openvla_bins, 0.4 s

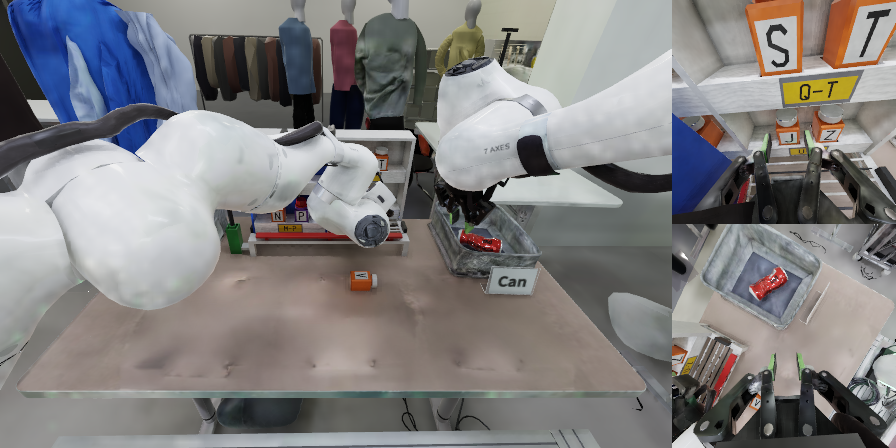R 288 -3 668, 27 69 68, 53 48 -70, 37. L 59 -68 896, -4 -24 97, 100 0 4, 56. Camera 561, 2 -83 -55

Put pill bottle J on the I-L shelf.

128 128 128 128 128 128 106 127 120 145 128 128 128 151
